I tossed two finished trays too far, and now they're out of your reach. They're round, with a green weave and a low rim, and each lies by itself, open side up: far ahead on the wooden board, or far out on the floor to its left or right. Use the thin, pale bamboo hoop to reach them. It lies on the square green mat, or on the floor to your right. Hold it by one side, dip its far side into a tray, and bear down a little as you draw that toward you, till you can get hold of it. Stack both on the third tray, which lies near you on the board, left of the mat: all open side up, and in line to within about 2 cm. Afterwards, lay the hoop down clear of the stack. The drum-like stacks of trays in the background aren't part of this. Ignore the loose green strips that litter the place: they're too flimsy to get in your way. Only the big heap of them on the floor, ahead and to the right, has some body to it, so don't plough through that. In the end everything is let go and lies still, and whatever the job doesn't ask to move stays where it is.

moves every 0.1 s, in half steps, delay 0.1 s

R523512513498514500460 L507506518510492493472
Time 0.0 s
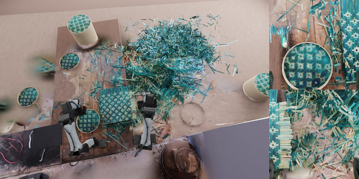C570 R510787328494587549599500512099 L373787316496588547600500508098

R547524525496528502460 L514510537519486485472
R584546541494550502465 L527516562534476472484
R613560552492568504486 L540510582548470461500
R637568551494582502492 L553504593561466447500
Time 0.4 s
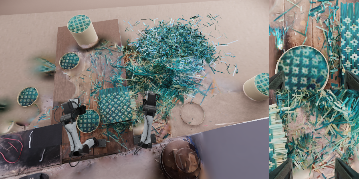C570 R517792332499589546600502498050 L374792320498586551598493516071

R652570550496588500500 L559494597567464440500
R658574535500592498500 L567484592570466432500
R663574525502594498500 L572474586570470426500
R662576505504594496500 L576470570566478419500
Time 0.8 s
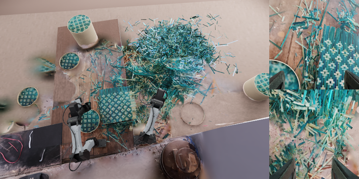C570 R540805337517592537590501456046 L383801329508571570589463528071

R665576495504594494500 L579464556565484415500
R659580477504594492500 L582458534561492411500
R658580466505594490500 L585454519559498409500
R651582448505592488500 L586450495555506409500
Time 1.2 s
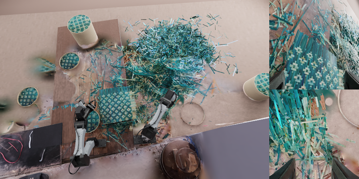C570 R564820335532592523560499420046 L394807334522547585564427524071

R648582436505592486500 L587448479551514409500
R639582419503592484500 L582448458545520410500
R633584411503590482500 L577446446543526412500
R622586396503590480500 L565446441536526424500
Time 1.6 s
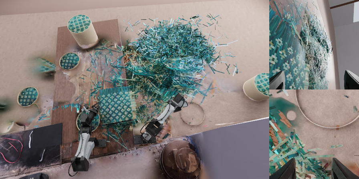C570 R585834324542591505519497402046 L407810330538520590528404509071

R614586388501590478500 L555444443533526436500
R601580381501586478500 L536440462528520457500
R591574381499582476500 L521444477523514475500
R570560394499570478500 L513452489517508487500
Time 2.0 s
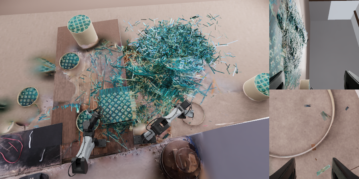C570 R601850306545588486475497403046 L414809323548499588500400499071

R555548409497558480500 L511466491512506493500
R535526444497538484500 L508476492510506495500
R520512467497522488500 L508478492508504496500
R509502482496512492500 L508484494506504498500
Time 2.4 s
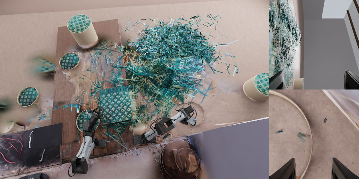C570 R609857294547585474451501413046 L415805323549493587495400494071

R503502486494508496500 L506494496
R501502486494506498500
R499502486492506500500
R499502488494504500500
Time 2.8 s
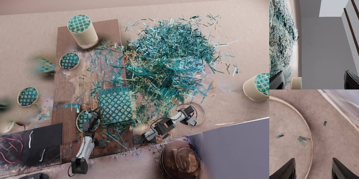C570 R610857294548584473448502414046 L415803322550491586495400492071

R496504492
R496504494
R496504496
R496504498
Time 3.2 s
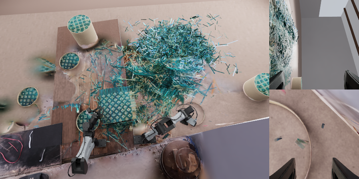C570 R610857293549583471447501415046 L416803322550490586495400492071

R496504498
hold
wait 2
R510506497500490500500
R524512493500478500500 L500502502
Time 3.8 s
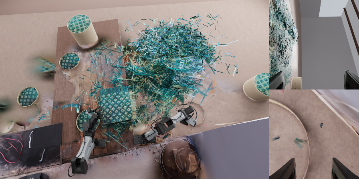C570 R609857293548583471447500415046 L416803322550490586495400492071

R545522490500462500500 L502502504
R562528493502448498500 L502502504
R572538502504444496500
R572544510506444496500 L498498504
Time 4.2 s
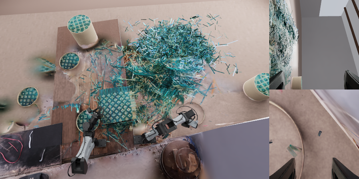C570 R615863287550583476461497408046 L416804322551491586495400493071

R565546520506454494500 L498494502
R559544523508464494500 L498494502
R547534525508476492500 L498494502
R543524524508484492500 L498494502
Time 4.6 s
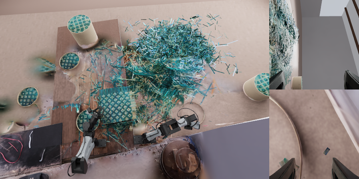C570 R620872286550585483475496403046 L416804322551491586495400493071

R539502524509488488500 L498496502
R537488524511490489500
R531486522509492490500
R527486519508494492500
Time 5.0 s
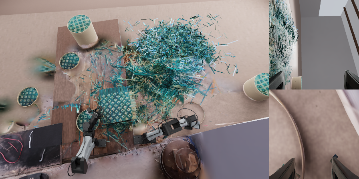C570 R622876287552584485478496402046 L416803322551490586495400492071

R525486517508494492500
R525484517508494492500
R521486515508496492500
R515490511506496494500
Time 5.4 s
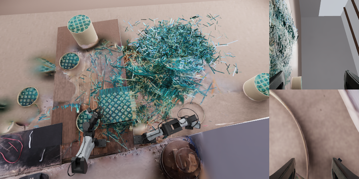C570 R624875288554584488480499402046 L416803322551490586495400492071

R508494506
R502498502
hold
hold
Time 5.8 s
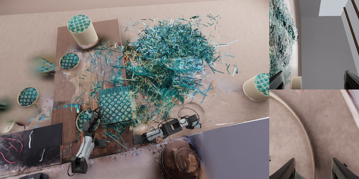C570 R625874289555583490481501402046 L416803322551490586495400492071

hold
hold
R498500498498502502460
R498500498498502502460
R498500498498502500476
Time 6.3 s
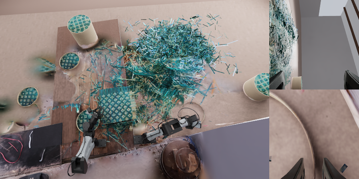C570 R625874289555583490481501402014 L416803322551490586495400492071

hold
hold
hold
hold
hold
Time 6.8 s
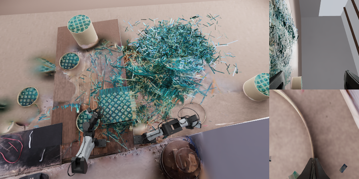C570 R625874289555583490481500402003 L416803322551490586495400492071

hold
hold
hold
hold
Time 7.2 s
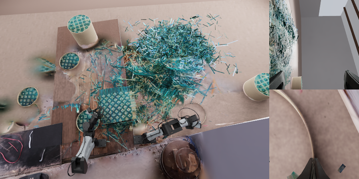C570 R625874288555583489480500402003 L416803322551490586495400492071

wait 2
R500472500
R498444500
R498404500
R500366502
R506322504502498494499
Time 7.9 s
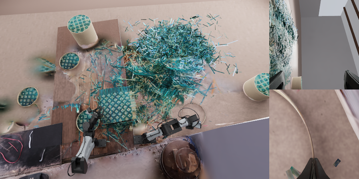C570 R624868288552585488480498402003 L416803322551490586495400492071

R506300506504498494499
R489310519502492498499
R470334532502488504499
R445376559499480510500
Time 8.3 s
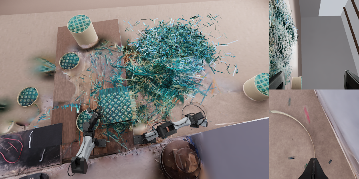C570 R628842290558581490480502402000 L416803322551490586495400492071

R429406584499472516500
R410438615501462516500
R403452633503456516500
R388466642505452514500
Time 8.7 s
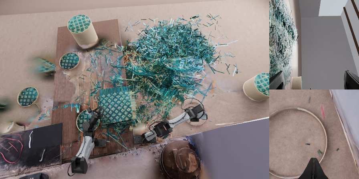C570 R620829304554584496493500400000 L416803322551490586495400492071

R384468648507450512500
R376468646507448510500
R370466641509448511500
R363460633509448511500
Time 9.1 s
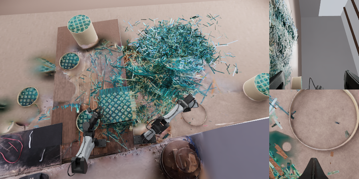C570 R603830327546588509518500402000 L416803322551490586495400492071

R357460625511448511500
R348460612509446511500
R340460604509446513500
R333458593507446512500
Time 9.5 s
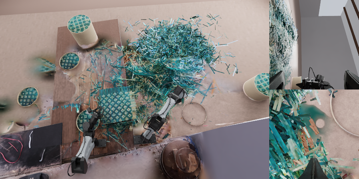C570 R581830348537591520543503410000 L416803322551490586495400492071

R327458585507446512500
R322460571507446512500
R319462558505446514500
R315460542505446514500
